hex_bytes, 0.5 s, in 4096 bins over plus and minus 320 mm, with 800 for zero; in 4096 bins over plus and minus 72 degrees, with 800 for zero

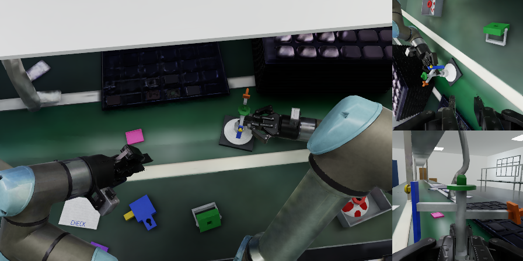R 152 923 479, -97 10 22, 23 0 97, 14. L -129 729 264, 57 71 42, -57 71 -42, 29. Camera 1024, 0 90 43, 100 0 0

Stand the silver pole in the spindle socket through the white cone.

7DD804805800800800F37800800800800800800ABA
